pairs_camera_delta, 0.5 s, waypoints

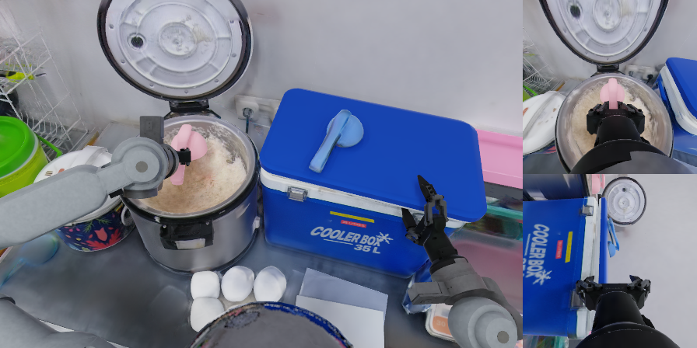R 325 36 786, -15 -76 63, 2 -64 -77, 102. L -203 -53 919, 3 -13 99, 100 1 -3, 24. Camera 1027, 2 -64 -77

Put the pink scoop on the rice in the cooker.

R: position x=+0 y=+0 z=+0 rotation rx=-0.2 ry=+0.1 rz=+0.6 | L: position x=+0 y=+54 z=+61 rotation rx=-0.3 ry=+0.2 rz=+0.0 grip=-24
